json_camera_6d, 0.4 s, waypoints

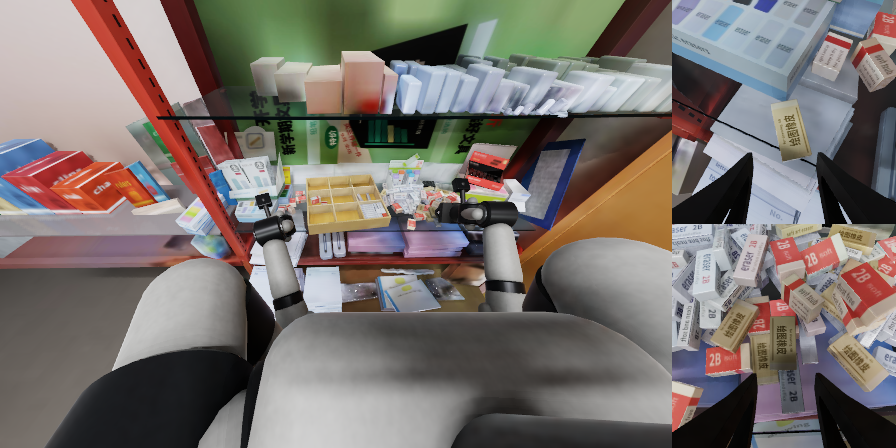R 388 -42 684, 1 -8 100, 100 3 0, 38. L -223 11 671, -30 -2 95, 91 -30 28, 42. Base. Camera 532, 0 -69 -72
{"right": {"position": [0.388, -0.042, 0.684], "rotation": [0.034, -0.996, -0.084, 0.999, 0.034, -0.003], "gripper": 0.038}, "left": {"position": [-0.223, 0.011, 0.671], "rotation": [-0.283, -0.953, -0.113, 0.910, -0.304, 0.283], "gripper": 0.042}, "base": [0.000, 0.000, 0.000]}

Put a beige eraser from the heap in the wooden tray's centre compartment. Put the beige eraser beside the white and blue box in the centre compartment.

{"right": {"position": [0.385, -0.042, 0.689], "rotation": [0.035, -0.996, -0.084, 0.999, 0.035, -0.001], "gripper": 0.040}, "left": {"position": [-0.222, 0.010, 0.676], "rotation": [-0.283, -0.953, -0.113, 0.910, -0.304, 0.283], "gripper": 0.042}, "base": [0.000, 0.000, 0.000]}
